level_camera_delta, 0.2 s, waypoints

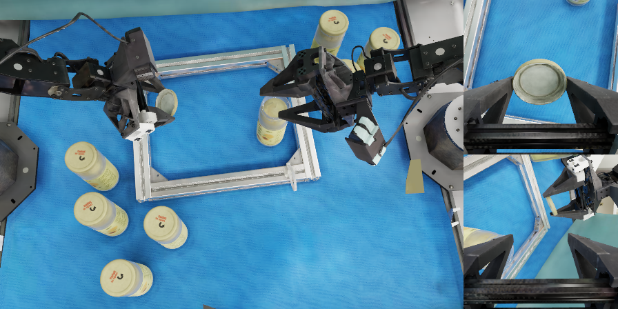R 66 575 279, -87 50 -1, -49 -85 19, 62. L -134 668 326, 61 77 17, 30 -2 -95, 54. Camera 784, -1 95 32, 100 1 0

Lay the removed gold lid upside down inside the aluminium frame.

R497502510495507480501 L494526522493495522486
